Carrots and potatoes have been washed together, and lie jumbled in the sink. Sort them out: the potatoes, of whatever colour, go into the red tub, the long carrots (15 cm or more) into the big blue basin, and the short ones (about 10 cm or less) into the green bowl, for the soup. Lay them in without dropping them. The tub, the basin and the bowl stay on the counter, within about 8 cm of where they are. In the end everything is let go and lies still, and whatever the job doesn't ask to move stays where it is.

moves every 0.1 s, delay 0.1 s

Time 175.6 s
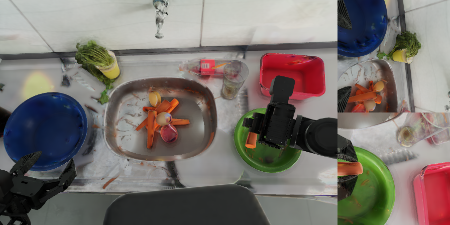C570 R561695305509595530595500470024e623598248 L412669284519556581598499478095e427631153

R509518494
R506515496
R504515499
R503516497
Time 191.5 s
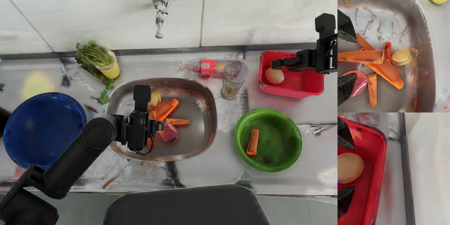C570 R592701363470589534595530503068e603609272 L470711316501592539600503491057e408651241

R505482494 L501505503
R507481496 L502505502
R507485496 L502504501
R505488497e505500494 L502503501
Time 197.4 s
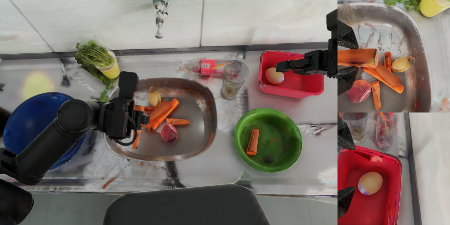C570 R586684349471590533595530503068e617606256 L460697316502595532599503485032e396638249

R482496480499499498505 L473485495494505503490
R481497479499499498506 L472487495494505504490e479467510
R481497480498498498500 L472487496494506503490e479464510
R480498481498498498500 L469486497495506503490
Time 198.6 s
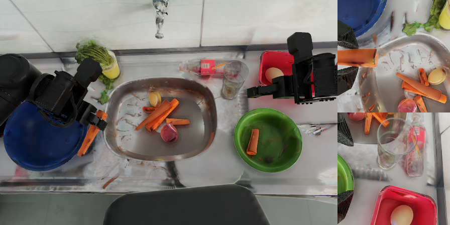C570 R562682326477594527597521508079e621606248 L429682306501600503590500456032e382609256

R474504486498498498500e494514504 L470491499494505501490e496458509
R471505487498497499500 L467491501494505502490
R471505487498497499500 L463489503494506502490
R472505488498498499506 L461492503493507502490e501450504
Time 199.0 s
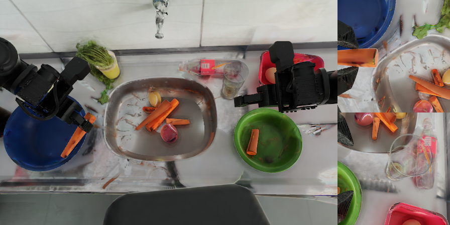C570 R552684320480595524598518510079e619610250 L419681304502600493586495449032e381596258

R471506488498498499506 L459494501493507501490e501461501
R472507489498498499506 L460500501492508501490e501475500
R471508490498497499500 L461505502491508500490e502482501
R471508491498497499500 L467513501491509499490
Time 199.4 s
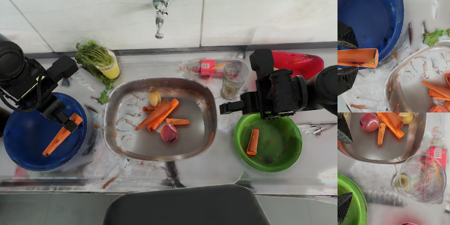C570 R543686316482596521598516512085e615615253 L408681304501599484582490443032e381585259

R470508492 L470519499491509500490
R471508493499498499500 L477525497492507500490
R472509492498498498500 L483527498494504500490
R471510493498498499505 L487528499496503500490
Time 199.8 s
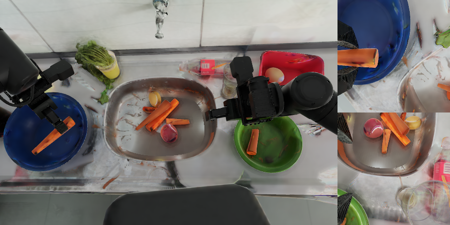C570 R532690312484597519598513514086e610621257 L398689304501597474575482436032e383584262

R472510495498498499505 L490529498497502501490e509510510
R473511496498498499506 L493530498e508512509
R472511497498498499500e482505517 L494530499
R473512498498498498500e482502518 L496527498
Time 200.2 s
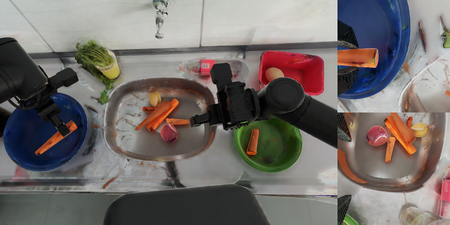C570 R522695309486598515598512516091e602626262 L395700304500596471573481434032e386588265

R474511500499497498500 L498524498
R474512500499498499500 L499517500
R474514500498498499500 L499511499
R475515500e478502516 L499506501500499500514
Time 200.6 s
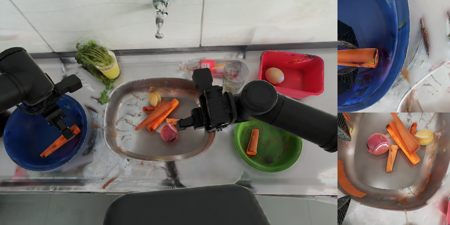C570 R512700308488598513598510518092e594629267 L395709303500596471573480434032e388593267

R475514500499498498500e479499517 L499503501500500499514
R477514502 L499496501500500500512
R475514503 L498489502500500500505
R474518502 L499477505
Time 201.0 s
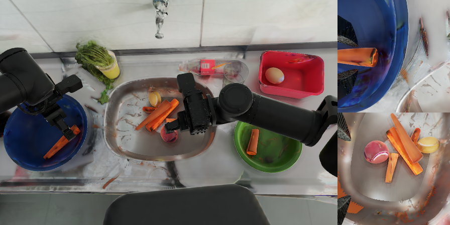C570 R502706308490599511598508520092e585630272 L395709304500596471573480435043e388593267

R472521502 L498468507
R480516500e481500510 L498475507
R485513501e485497509 L498479506e497493497
R489512505 L497479503
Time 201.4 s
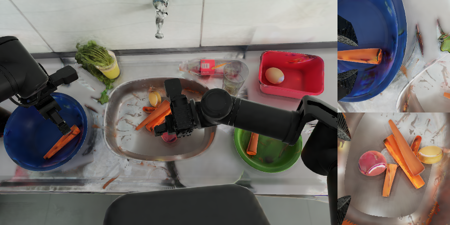C570 R493714308489599511598509520092e576632274 L395699306500596471573480434044e387587267

R488511504 L500479506
R490510502 L499483505
R492508502 L498487502
R495505501 L498493501
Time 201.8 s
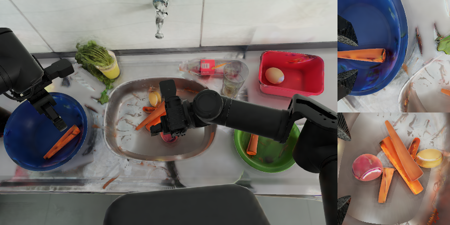C570 R489718309489599511598508520092e572633276 L395691308501596471573480434044e387584266

R497503500 L498494501
R498504501 L497493500
R498504501e496496504 L498493501
R498504500e496496505 L498494501
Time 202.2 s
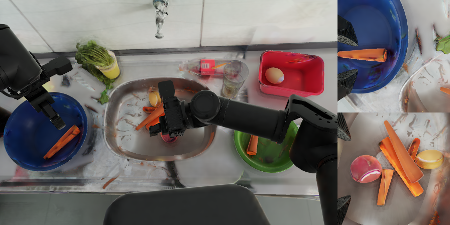C570 R488720309489599511598508520092e571633276 L395689308500596471573480434044e387583265

R499502502 L498495501
R498502502 L498495501
R498502502 L498494501
R498501502 L498496500
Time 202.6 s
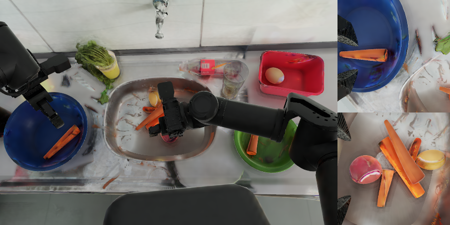C570 R488721309489599511598508520092e570632277 L395686309501596471573479434044e387582265

L499498500e503494502
Le503495502
L497499502
L497500501
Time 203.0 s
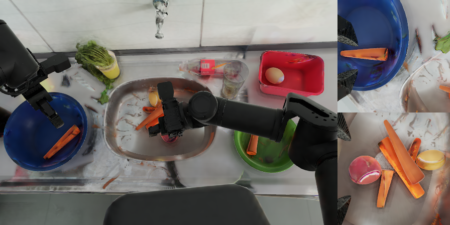C570 R488721309489599511598508520092e569632277 L395686308501596471573479434044e387580266

L498500500
hold
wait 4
R501509501
R502518502
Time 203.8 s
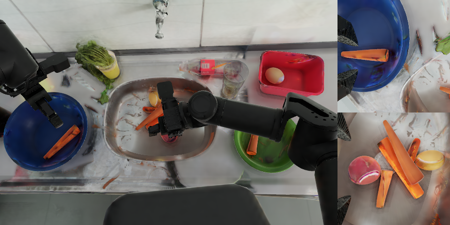C570 R487722310489599511598508520092e569633277 L395686308500596471573480434044e387580266

R502523500
R500524499
R499525500
R499525500
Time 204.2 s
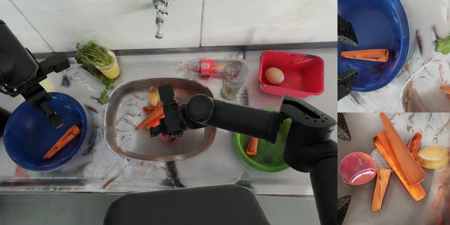C570 R488730311489599512598508520092e566634276 L395686308500596471573480435044e387580266

R499523500
R498521499
R499516499
R499512499
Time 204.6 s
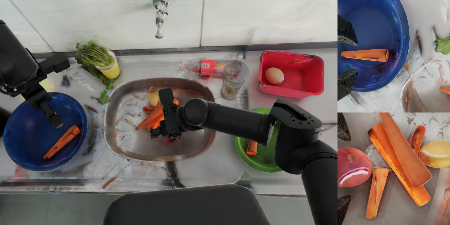C570 R487739312489599512598508520092e562636276 L395686308500596471573480435044e387580266

R500507499499500500460
R500503498499500500460
R500501498499500500460
R500500498500500500460
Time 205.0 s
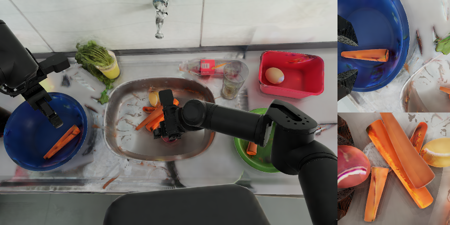C570 R487741312489599511598508520069e560636275 L395686308500596471573480435044e387580266

R500500499500500500460
R500500499500500500460
R500500499500500500460
R500493500
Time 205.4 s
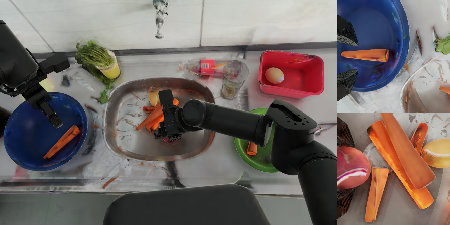C570 R487741312489599511598508520066e560636275 L395686308500596471573480435044e387580266

R500485500
R499473502
R499464504
R499461505e512497500
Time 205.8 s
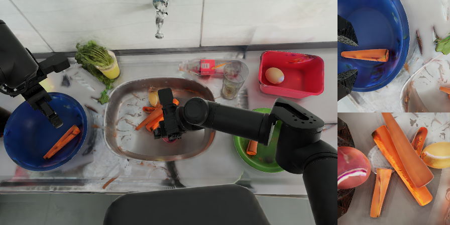C570 R487735310490599510598508520066e563635276 L395686308500596471573480435044e387580266

R499461505e511497500
R498477502
R499492502
R501498502
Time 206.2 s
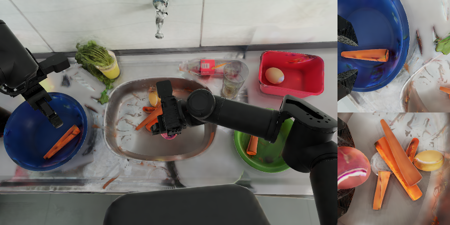C570 R487723311489599511598508520066e567634276 L395686308500596471573480435044e387580266

R500498502
R499498502
R499498502
R499498502
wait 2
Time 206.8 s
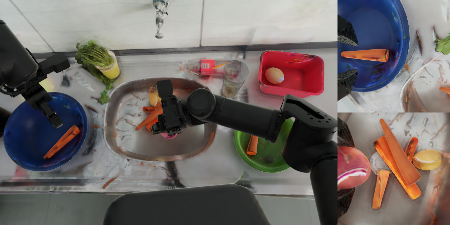C570 R487723312489599511598508520066e567634276 L395686308500596471573480435044e387580266

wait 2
R505486498 L502500501
R511473497 L505499502
R521471499 L509499503
R527475498500499499490 L512499504
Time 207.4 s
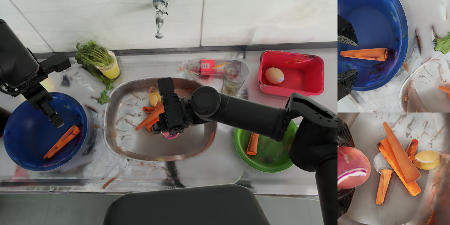C570 R489716310489599510597508521066e571632276 L396686309500596471573480435044e388580266

R521486499 L508499503
R521487501 L510499503
R528485497501498500490 L515499504
R522490500 L512499503
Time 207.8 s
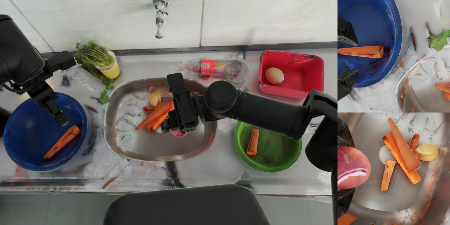C570 R498709309490599510597508523066e580629276 L400685310500596471573480435044e390580268

R523490501500499499490e519484500 L512499503
R529487499500497499490e523480499 L515499503501500500500e509495507
R533487503501497498490 L517498505e509494507
R532488502501498498490 L513497506502501500500
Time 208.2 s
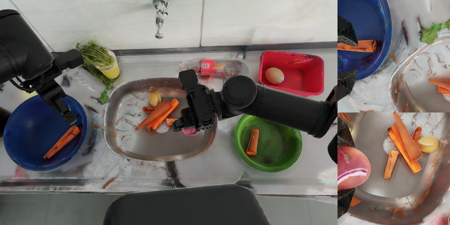C570 R508704309490599510596507526066e589623275 L406685311501596471573480434044e392579270

R533487501501497499490 L516498505
R531488503501497499490 L517499503501501499500
R532488505500498498490 L517499503502501499500
R532487504500497499490 L518498502502501499500
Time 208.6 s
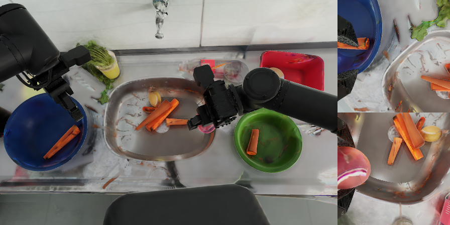C570 R520699310492599510595505531066e597618272 L412684313501597474572481433044e395579272

R531489506501498499490 L517499502e507494504
R532489506501498499490 L517499503501501499500e509493505
R533488506501497499490 L515498505503501500500
R532489508501498498490 L514498504
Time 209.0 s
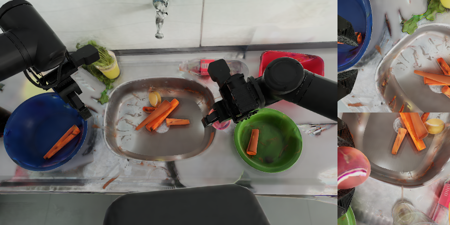C570 R532695312492599510593504536066e603612270 L419684315502597476571482432044e397578274

R532490509501498498490 L517499502501501499505
R534489509500497499490 L519500502502502499505
R532490509501498499490 L517500502e507494503
R532490511501498498490 L517500500501501499500e508493504
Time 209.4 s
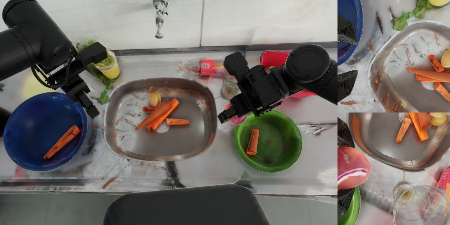C570 R544690315493599510591502542066e608607267 L425684316503598479570483431048e398578275

R534490510500497498490 L515499503503501499500
R531490513 L514499503
R531491513501499499490 L517500501502501499500
R533491513501497499490 L519502501502501499500
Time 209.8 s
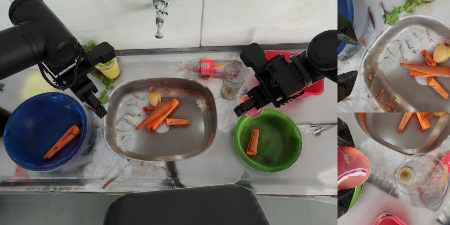C570 R556687319495599511589500546066e611604266 L432683317504598482569484429048e400576276

R530491512501498499490 L517502500e509496504
R529491513500498499490 L517504500501502499500e509495504
R532492514500497499490 L515504502503502500500
R528492515501498499490e502487501 L514504500
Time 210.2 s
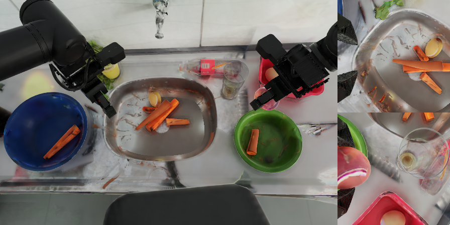C570 R569684324496599511586498551066e612601265 L438685317505599485568485428048e403576278

R526494514500498499490e502486501 L516505500501501499500
R532493517501497498490 L518507501502501499500
R528493516501498499490 L516507501
R526496515500497499490 L515508501502501499500
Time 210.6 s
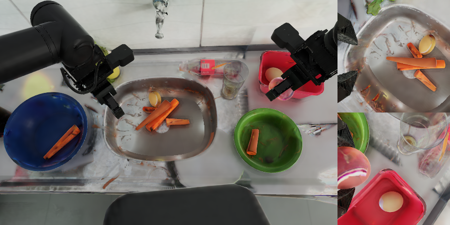C570 R580681331497599511584497554066e612597266 L444687318506599487567487427048e405577279

R529498517500496498490 L515510503502501499500
R526498516501497498490e501482502 L514510501501501499500
R527500517500498498490e499483503 L514510502502501499500
R534502521500497498490 L514511503502501499500
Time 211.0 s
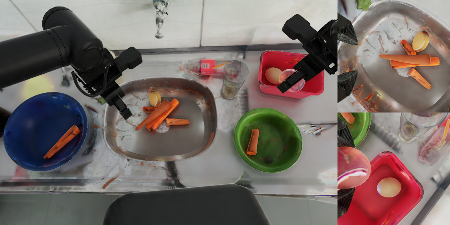C570 R589681338497599511581496559066e612593266 L450690319507599490566488426048e407580281

R527503519501497498490 L513511502501502499500
R524509516 L513512503502501499505
R524514519500498499490 L513512505502501499505
R523514516 L512511503
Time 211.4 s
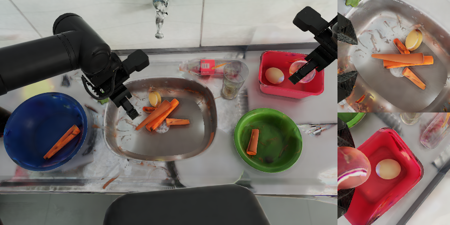C570 R600683347499599512578494562066e610591269 L455695321507599493565490424050e410582282

R519520514499499499490 L512511505502501499500
R518526515 L512513506502501499500
R516527510 L510512504501501499500
R512530506 L511512505502501499500
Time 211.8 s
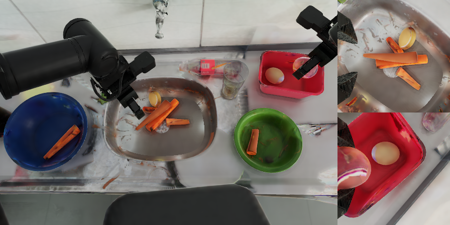C570 R607691354499599512577493563066e605594274 L459699323509600496564491423053e413586284

R508535505 L512513506
R507533502 L511512505501501499500
R505529500 L510511505
R503527499 L509511505501501500500
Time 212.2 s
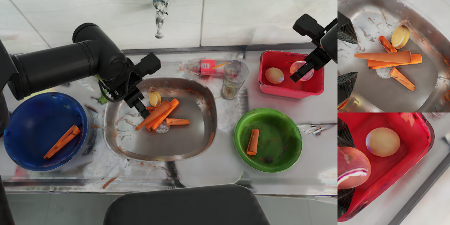C570 R609703357499599512577493563066e599601277 L463704326510600498563492423053e416589285

R502521498 L510511505
R502514498 L509512505501501500500
R502507499500500499514 L509512505e507514501
R502504499500500500510 L509513504e508514501
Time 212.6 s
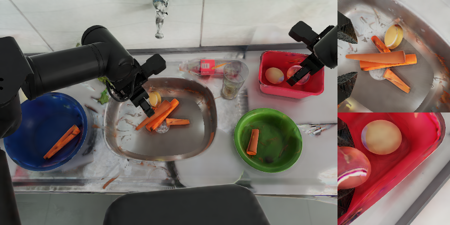C570 R610710357499599511577493563066e596605279 L466708329509600500562494422053e420592286

R501496499500500500508 L511512503
R502491497 L510512504
R502477497 L509513505
R504469497 L508514504
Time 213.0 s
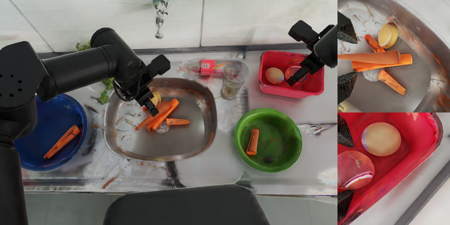C570 R609707356499599511577493564075e597604278 L470713331510600500562494422053e424596287

R504476500e512491492 L505510502
R503480499e510495493 L503507501
R500483496 L502507501e501509499
R502482497 L503507501e501510499
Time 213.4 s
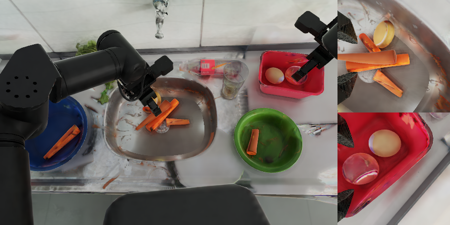C570 R609697356500599511577493563075e602599276 L471716332509600500562494422053e428599287

R503484498 L505506498
R503488498 L503504500
R503494498 L502502500
R503495498 L502502500
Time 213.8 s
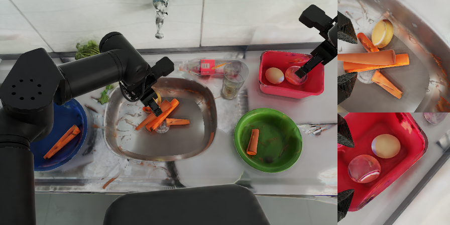C570 R609691356499599512577493563075e604596275 L472718332510600499562494422053e429602287

R502495497 L502502500
R503494497 L502502499
R503495497 L501502499
R503496498 L501503500e497506498
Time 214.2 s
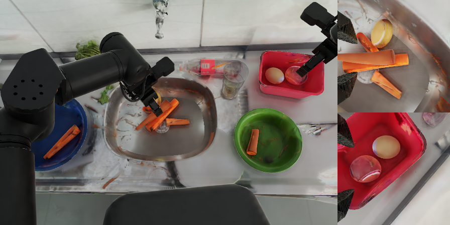C570 R609689356499599512577493563075e604595274 L472719332510600499562493422053e429602287

R503496498 L501503500e498507498
R503496497 L502502498
R503498497
R503500498
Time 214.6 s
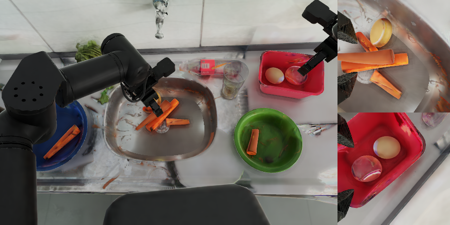C570 R609687356499599512577493563075e605594274 L472719333510600500562494421053e429604287

R503501498
R502501498
R502501498
R503501498
R502501498
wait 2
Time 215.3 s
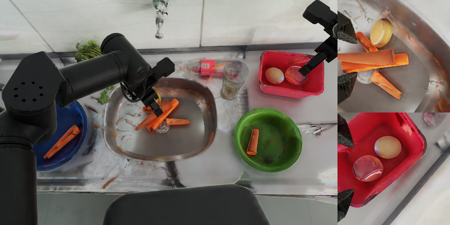C570 R610687355500599511577493563075e605594274 L472719333510600499562493422053e429604287

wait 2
L501509499
L501518498500501499500
L502524497500502499500
L501526497
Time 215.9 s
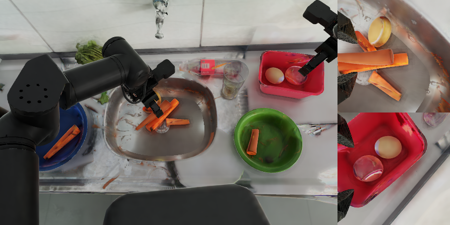C570 R610687355500599511577493563075e605594273 L472724333511599500561493421053e430607286

L503524497
L503522498
L502517499e508517495
L501513499e505515495
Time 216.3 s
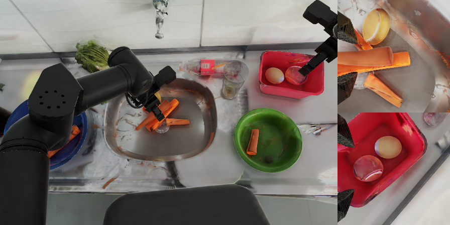C570 R610687355500599511577493563075e605594273 L473733333510599500560494421053e434612285

L504507497499500499460
L502503498500500500460
L503500499500500500460
L500500500
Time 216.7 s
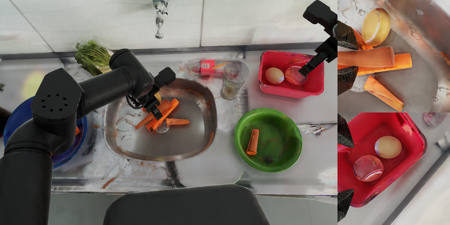C570 R610687355500599511577493563075e605594273 L472734333510600500561494421031e434615284

L500500500
hold
L500500500500500500514
hold
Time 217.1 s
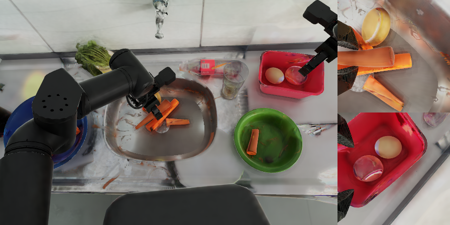C570 R610687355500599511577493563075e605594273 L473734333510599499561493421031e434615284

L500500500500500500496
L500500500500500500491
L500500500500500500492
hold
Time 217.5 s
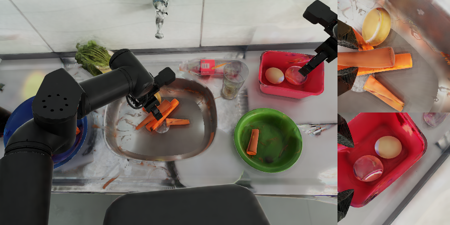C570 R610687355500599511577493563075e605594273 L472734332510599499561493421032e434615284

hold
hold
L500493500500500500469
L501485500500500500469
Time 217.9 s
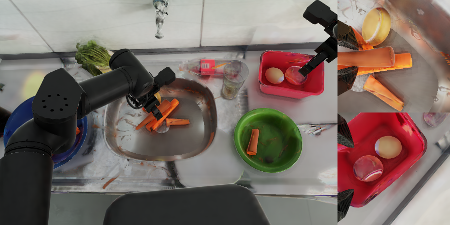C570 R610687355500599511577493563075e605594273 L472734332510599499561493421031e434614284

L500472502501500500471
L501464502501500500471
L502460503500500500471
L503460503
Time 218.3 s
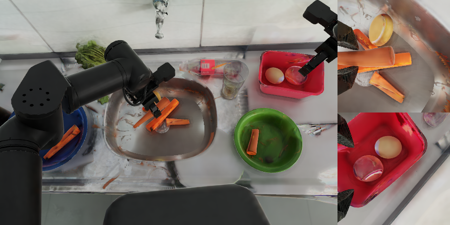C570 R610687355500599511577493563075e605594273 L472724332509600499561494421030e429609286

L502475504e489494500
L501491503e493503498
L503500496
L501500497
